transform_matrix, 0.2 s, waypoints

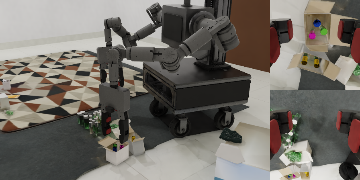R 389 -320 222, -2 22 -98, -100 -7 0, 106. L 550 285 156, 0 -2 -100, 45 -89 2, 106. Camera 941 1679 947, -32 -88 -34, -94 34 0
right matrix: 0.072 -0.997 -0.015 0.389 -0.973 -0.074 0.218 -0.320 -0.218 -0.001 -0.976 0.222; gripper: 0.106
left matrix: 0.891 0.454 -0.005 0.550 0.454 -0.891 -0.022 0.285 -0.014 0.018 -1.000 0.156; gripper: 0.106

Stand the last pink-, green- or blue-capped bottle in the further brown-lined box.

right matrix: 0.072 -0.997 -0.016 0.389 -0.973 -0.074 0.218 -0.319 -0.219 -0.001 -0.976 0.222
left matrix: 0.894 0.448 -0.003 0.540 0.448 -0.894 -0.028 0.290 -0.015 0.023 -1.000 0.182
